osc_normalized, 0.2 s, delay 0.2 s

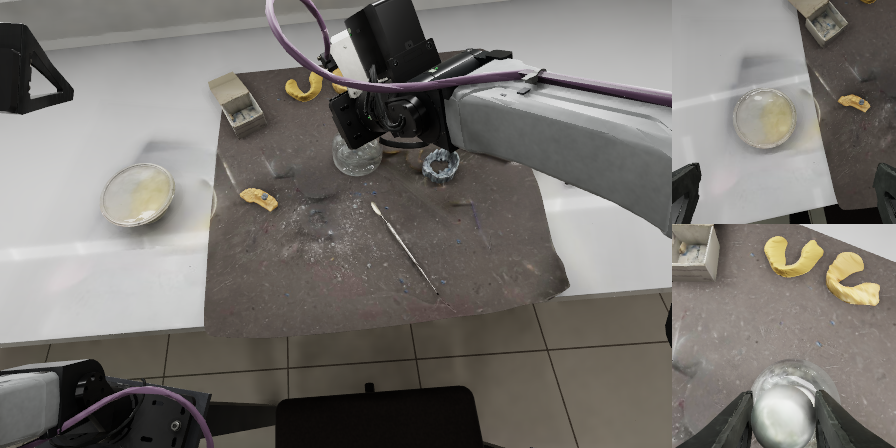R 435 63 118, 52 44 -73, 65 -76 0, 31. L 274 354 308, 46 0 -89, 0 -100 0, 90. Camera 53 -2 566, 41 12 -90, 15 -99 -7

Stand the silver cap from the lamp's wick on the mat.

[-0.120, 0.054, -0.097, -0.001, 0.003, 0.063, 0.42, 0.000, 0.000, 0.000, 0.000, 0.000, 0.000, -1.00]
